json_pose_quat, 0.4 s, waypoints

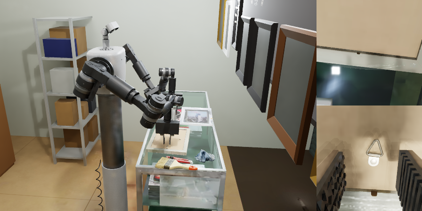R 410 -197 53, 0 -1 -100, 100 -1 0, 30. L 417 30 164, -4 -5 -100, -100 -8 4, 70. Camera 511 -1779 877, -9 93 -34, 100 10 0
{"right": {"position": [0.410, -0.197, 0.053], "rotation": [0.003, 0.711, 0.703, -0.006], "gripper": 0.030}, "left": {"position": [0.417, 0.030, 0.164], "rotation": [0.029, 0.735, -0.677, 0.003], "gripper": 0.070}}

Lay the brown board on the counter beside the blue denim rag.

{"right": {"position": [0.411, -0.201, 0.046], "rotation": [0.005, 0.730, 0.684, 0.000], "gripper": 0.029}, "left": {"position": [0.436, 0.049, 0.123], "rotation": [0.239, 0.894, -0.379, -0.003]}}
